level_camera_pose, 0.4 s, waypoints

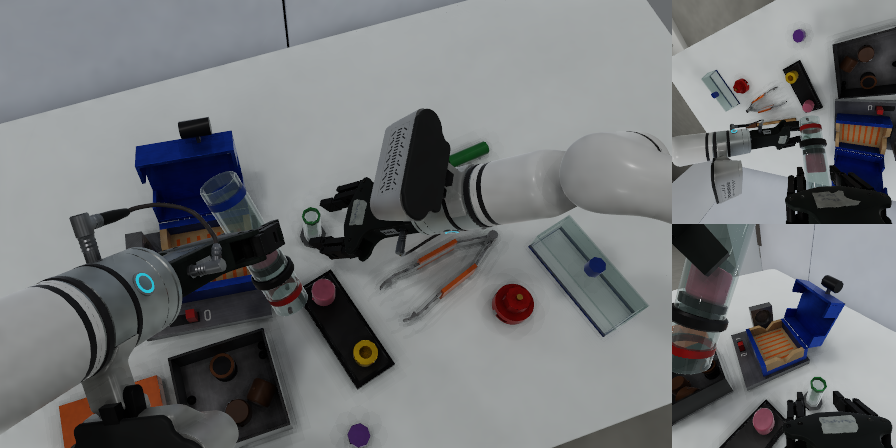R -9 630 277, -69 71 18, 24 -1 97, 38. L -75 475 194, 33 75 57, -90 43 -4, 34. Camera 679, 0 92 40, 100 0 0
R498658319431571518524499597038 L481619298533575557410543496034

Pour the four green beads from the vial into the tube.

R494662320431571518524499597035 L481619298534575557410543496020
